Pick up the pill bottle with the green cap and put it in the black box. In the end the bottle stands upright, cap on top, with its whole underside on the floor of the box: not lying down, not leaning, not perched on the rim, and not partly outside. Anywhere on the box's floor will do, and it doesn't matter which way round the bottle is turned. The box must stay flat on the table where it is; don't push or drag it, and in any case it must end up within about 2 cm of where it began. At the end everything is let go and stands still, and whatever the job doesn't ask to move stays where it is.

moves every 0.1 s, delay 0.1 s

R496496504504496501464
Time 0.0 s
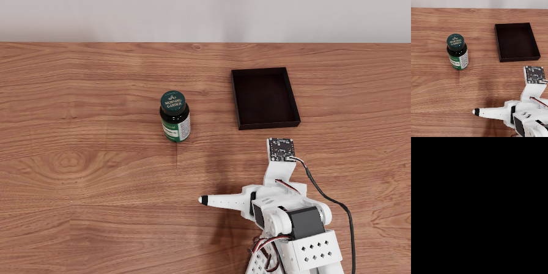C564 R520611278491592538599510497118

R491494506506491500464
R487491511511488501474
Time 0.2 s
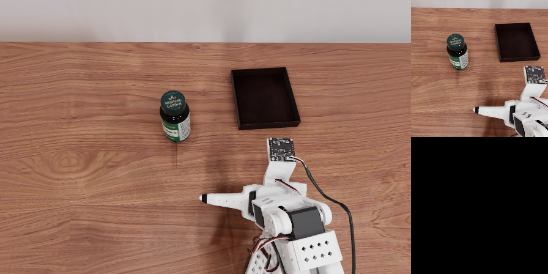C564 R519610279490591541599511501089

R485490513513486501493
R483490515514485501500
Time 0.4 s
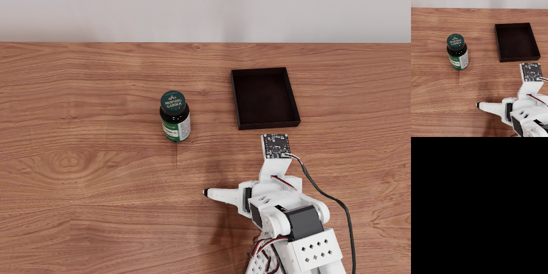C564 R516608282485586548599512510083

R483491515514486501500
R482491514514487501500
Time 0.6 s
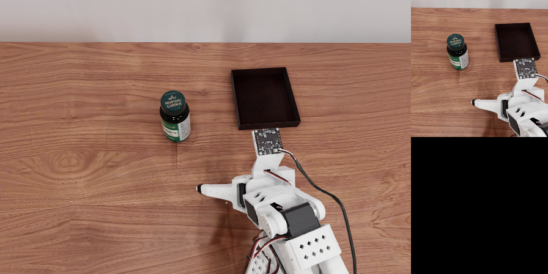C564 R513606286479580556597512520083

R481492514514487501500
R481493515515488501500
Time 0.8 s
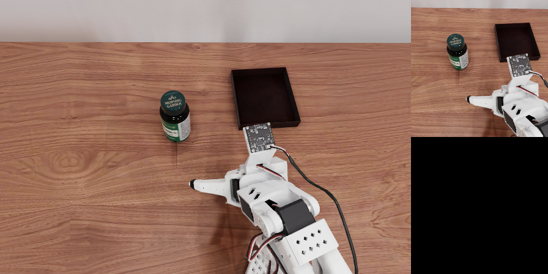C564 R509604289473574562595511529083

R481493515515489502500
R488497508508493500500
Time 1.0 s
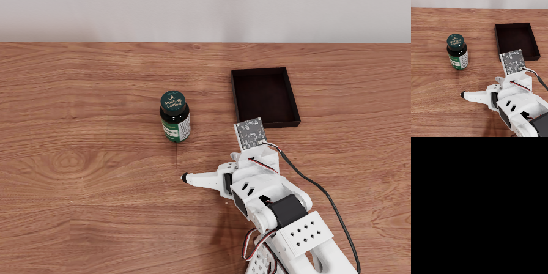C564 R505601293467565569593509536083

R490498507507494500500
R487497510510493501500
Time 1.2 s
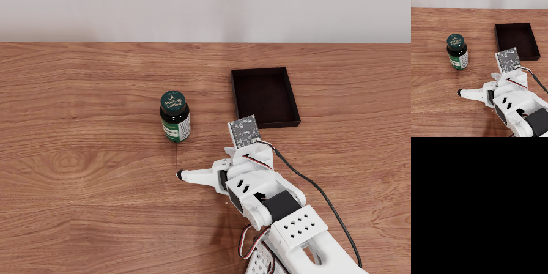C564 R504602295466562570592508538083

R488498508509494500500
R491498506507495500500
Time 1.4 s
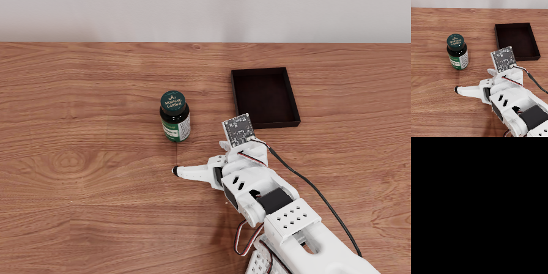C564 R502601297463557573591506541083

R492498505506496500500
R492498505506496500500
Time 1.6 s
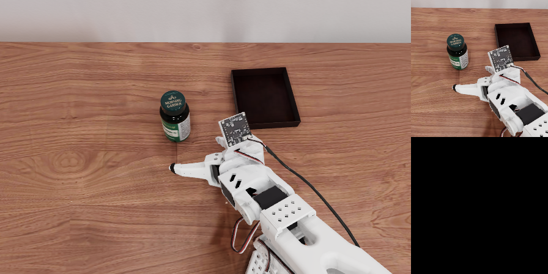C564 R501601298462554575590505543083

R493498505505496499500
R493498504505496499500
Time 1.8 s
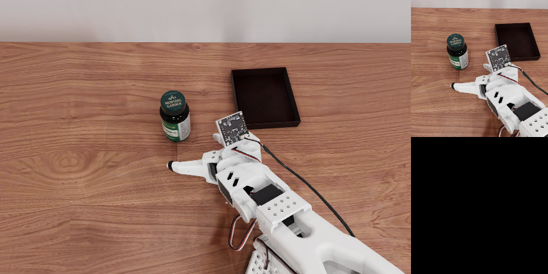C564 R500601299461552576590504544083

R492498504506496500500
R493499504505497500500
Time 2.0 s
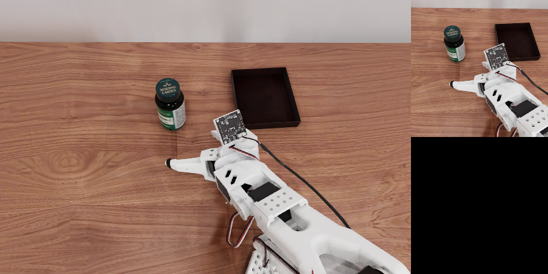C564 R499600301460549577589503545083

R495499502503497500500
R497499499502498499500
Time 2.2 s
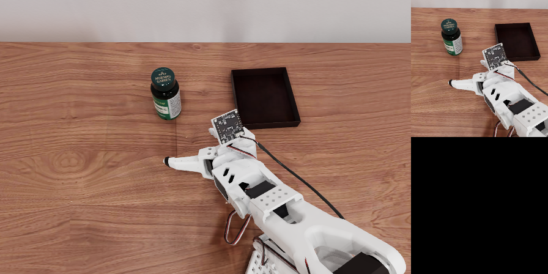C564 R498600301459548578589503545083

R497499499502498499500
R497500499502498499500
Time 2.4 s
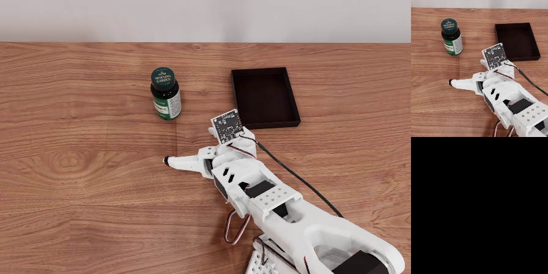C564 R498600301459548578589502545083

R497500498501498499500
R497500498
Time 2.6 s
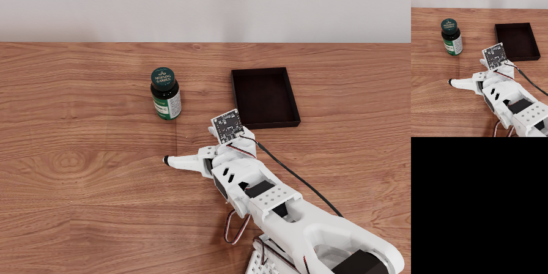C564 R498600301458547578589502546083

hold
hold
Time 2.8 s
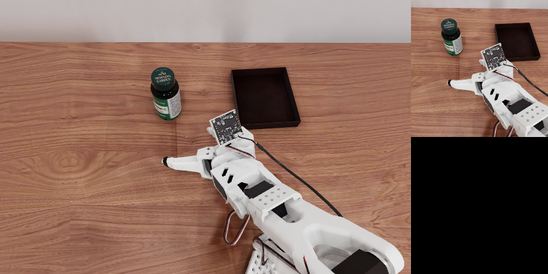C564 R497600301458547578588502547083

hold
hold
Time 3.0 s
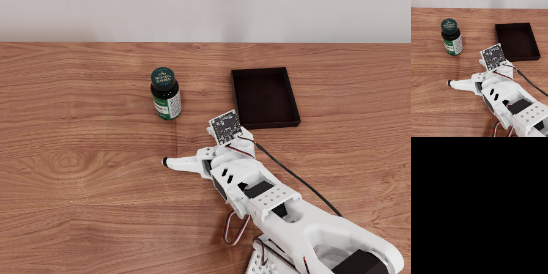C564 R497600301458547578588502547083

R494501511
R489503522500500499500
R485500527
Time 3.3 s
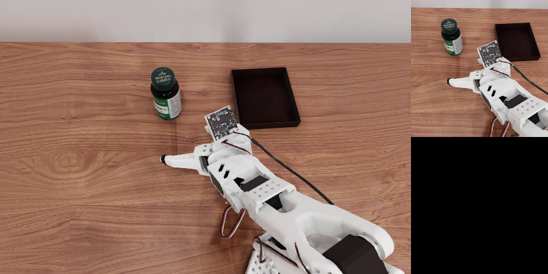C564 R495601305459549577588501547083

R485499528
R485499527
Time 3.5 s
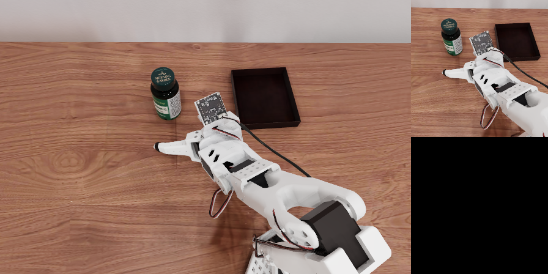C564 R492602311459549577588500547083

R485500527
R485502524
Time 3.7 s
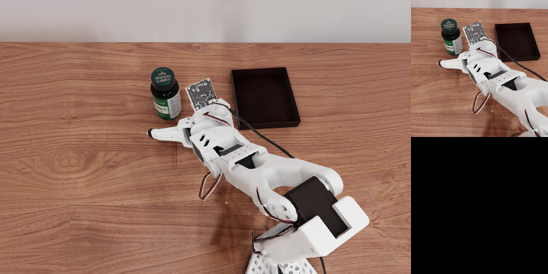C564 R489601317458545579588500547083

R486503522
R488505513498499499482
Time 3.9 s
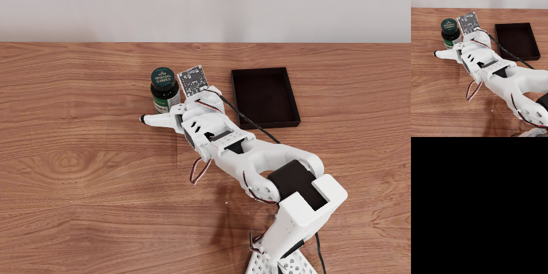C564 R486601323458543580588500547083

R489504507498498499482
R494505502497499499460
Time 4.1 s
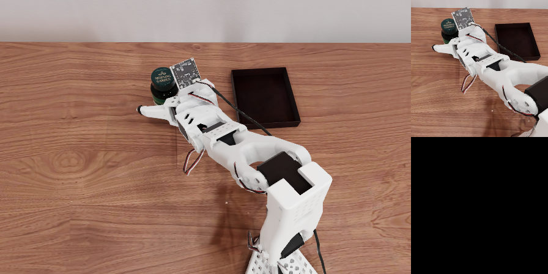C564 R484600325457542579588500548067

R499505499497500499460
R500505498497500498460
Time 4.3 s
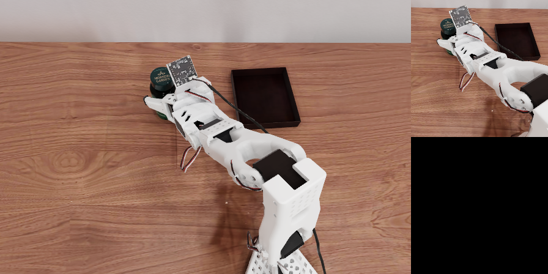C564 R483601325456542579588500548050

R500505498497500499460
R500505498497500499460
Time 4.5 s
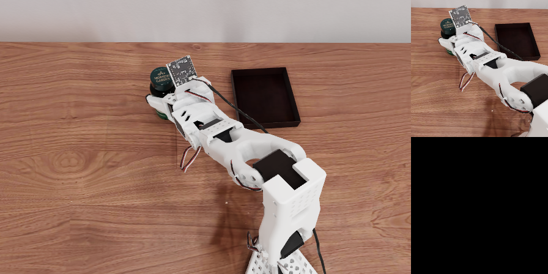C564 R483601325456542579588500548050

R500505498497500499460
R500496498497500499490
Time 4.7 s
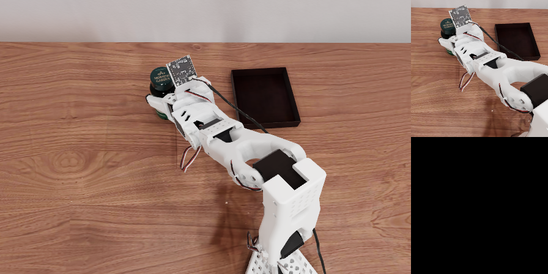C564 R483601325456543579588500548050

R500488498
R505471500500501500490
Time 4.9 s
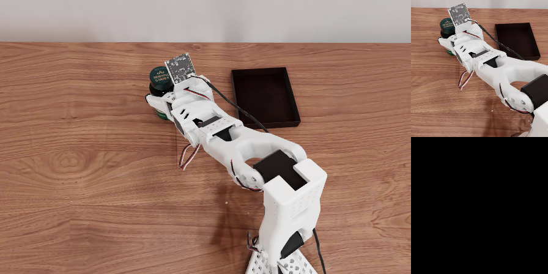C564 R483600324457548577587500549050

R510457504502503501490
R507467505504503503490
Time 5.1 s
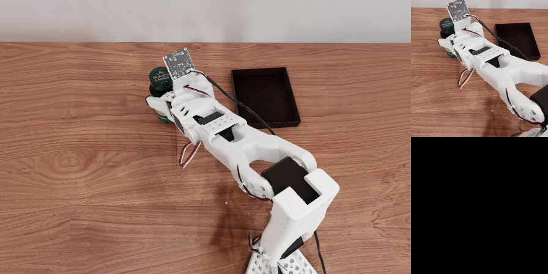C564 R484594323458551575587500549050

R503484505504502502490
R503493504503501501490
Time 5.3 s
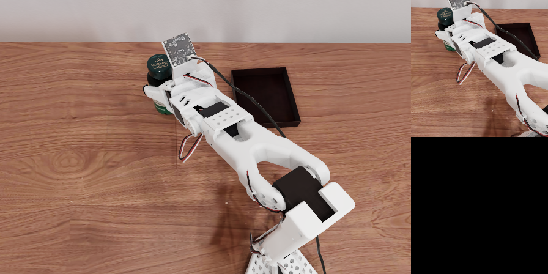C564 R484592323458549576587500548050

R503493504503501502490
R503492504503502502490
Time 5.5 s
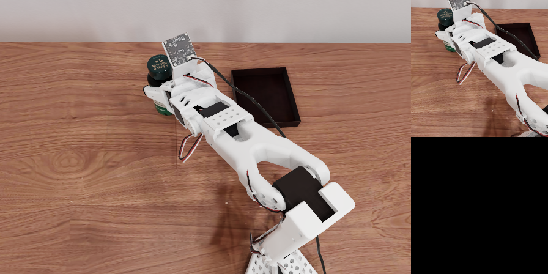C564 R484592323458549576587500548050

R503492504503501502490
R502493503503501501490
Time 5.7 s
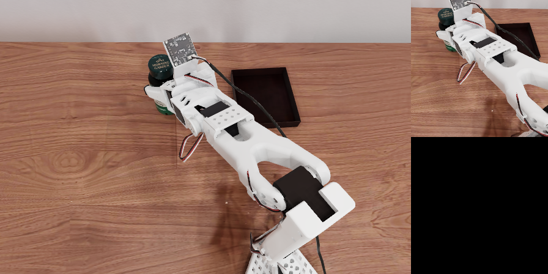C564 R484592323458549576588500548050

R500494502
R500496502
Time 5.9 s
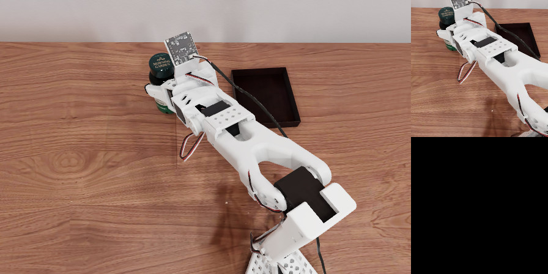C564 R485591324458548577588500548050

R500497501
hold
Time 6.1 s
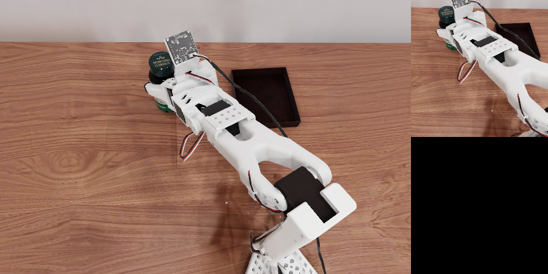C564 R485591324458548577588500547050

hold
hold
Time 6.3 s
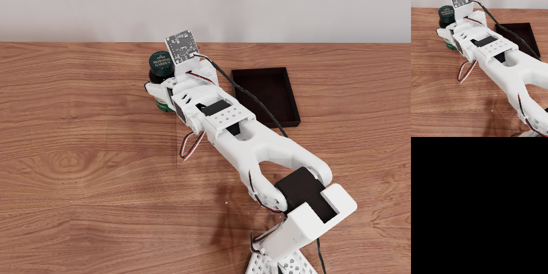C564 R485591324458548577588500547050

hold
R515499502500505500490
R530499504500510500490
R537501505499512500490
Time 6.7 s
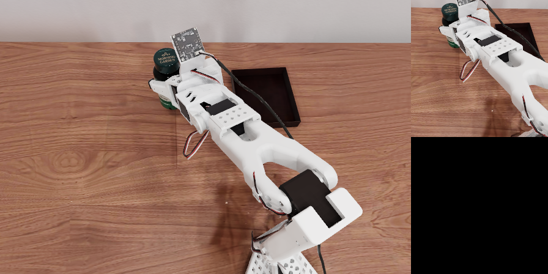C564 R491589325464547581591500541050

R534503503499512499490
R529501503500510500490
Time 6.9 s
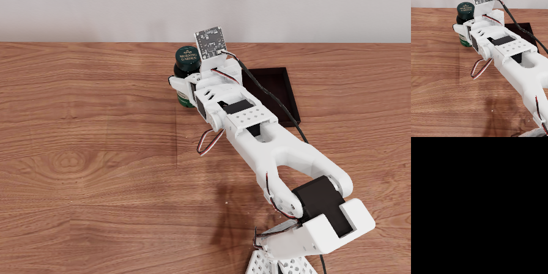C564 R499590326471548583595500532050

R529502503499511500490
R533501504500512500490
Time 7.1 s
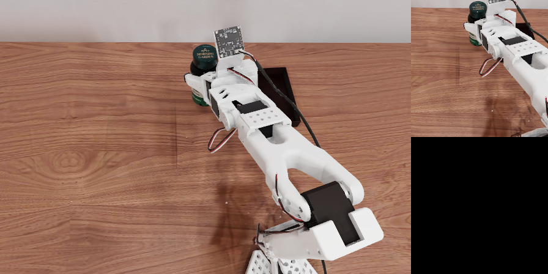C564 R505590327478548585597500525050

R529500504500511500490
R527502503500510500490
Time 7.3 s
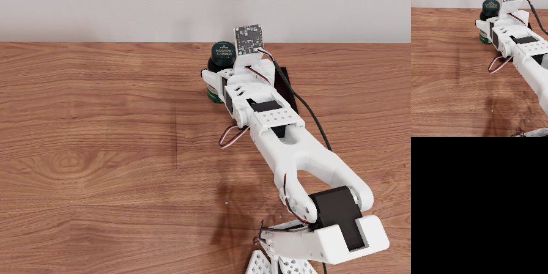C564 R512590328486548586599500516050

R531502503500512501490
R529503503500511501490
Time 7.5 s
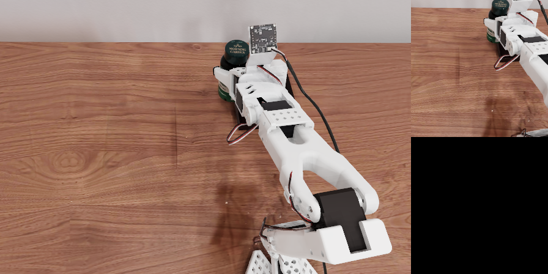C564 R519590328493549587600500508050

R526506503501510500490
R526510504500510500490
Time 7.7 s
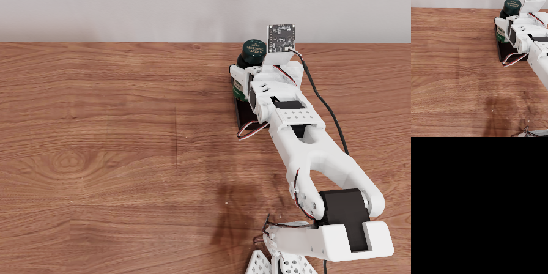C564 R524590329499548588600500501050

R525511503500510501490
R514507502501505501490
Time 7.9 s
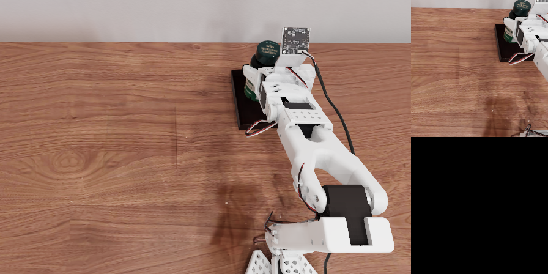C564 R530593329506549587600500494050

R506510502
R501516501500501501490
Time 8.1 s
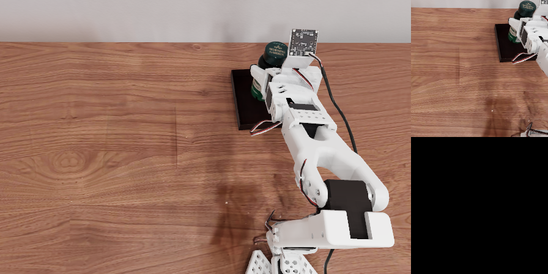C564 R531593330507547588600500492050

R502516499
R502513499
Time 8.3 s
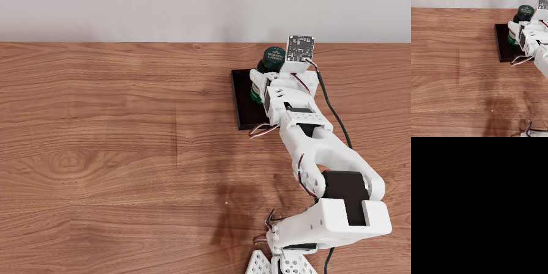C564 R532597330508548587600500491050

R501511500
R500509500
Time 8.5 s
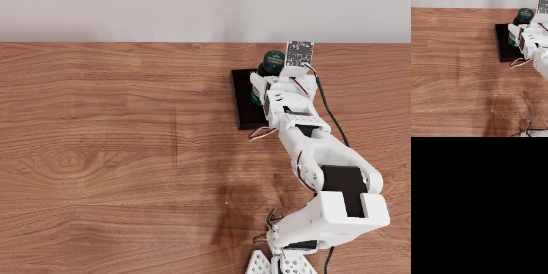C564 R532598330508548587600500491050

R501508500
R501509499
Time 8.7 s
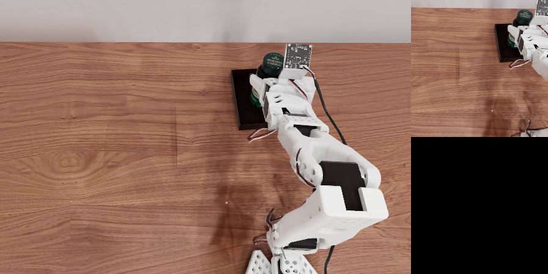C564 R532600330508548587600499491050

R500509499
R499508499
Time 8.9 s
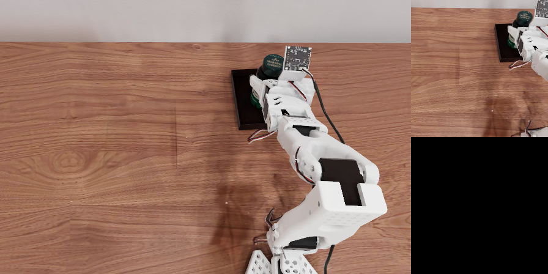C564 R532600330509547588600499491050

R499507499
R500507498
